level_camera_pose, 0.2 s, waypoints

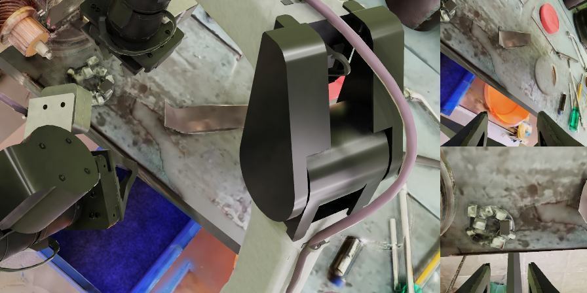R 76 614 363, 0 100 -1, 80 0 -61, 28. L 70 565 200, 61 59 53, 73 -68 -9, 38. Camera 707, 29 88 38, 95 -32 0
R519654341500600499580500439028 L518641300561559553573432491038

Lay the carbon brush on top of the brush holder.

done
